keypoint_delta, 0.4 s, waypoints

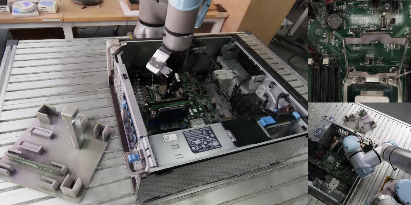R 98 447 484, 0 100 1, 30 0 -96, 46. Camera 489, 10 73 68, 99 -13 0

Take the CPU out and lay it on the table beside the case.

R503350483500499484499499516
